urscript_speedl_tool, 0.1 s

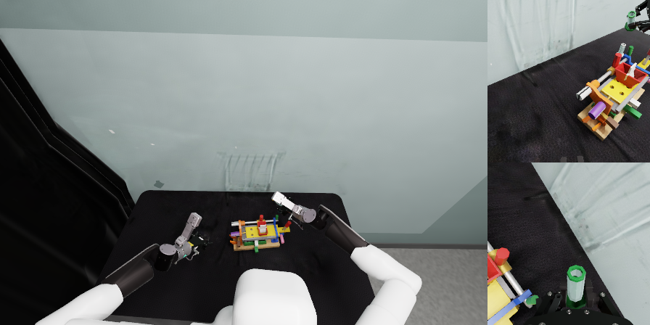R 206 983 688, -41 58 71, 51 -50 70, 21. L -143 1020 519, 46 62 64, 81 0 -58, 13. Camera 1197, 2 71 70, 100 -3 0

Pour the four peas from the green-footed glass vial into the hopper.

speedl(in_tool([0.057, -0.113, -0.030, 0.15, -0.11, -0.37]), a=5) # right
rq_move(255) # right
speedl(in_tool([0.000, 0.000, 0.000, 0.00, 0.00, 0.00]), a=5) # left
rq_move(206) # left
